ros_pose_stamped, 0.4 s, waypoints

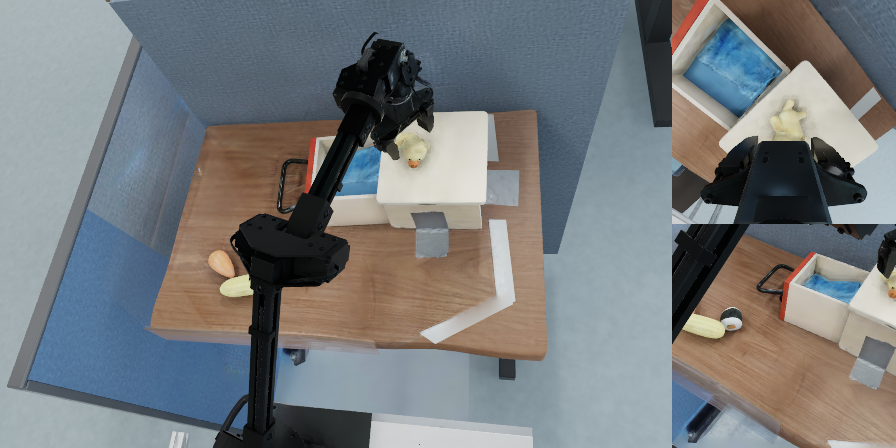R 435 -120 147, 0 0 -100, 75 -66 0, 55. Camera 12 -249 767, 40 29 -87, 17 -96 -24
pose: {position: {x: 0.4353, y: -0.1195, z: 0.1467}, orientation: {x: 0.910, y: 0.414, z: 0.001, w: 0.000}}
gripper: {position: 0.0548}

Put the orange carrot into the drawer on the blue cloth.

pose: {position: {x: 0.3906, y: -0.0259, z: 0.1584}, orientation: {x: 0.908, y: 0.418, z: 0.005, w: -0.002}}
gripper: {position: 0.0553}
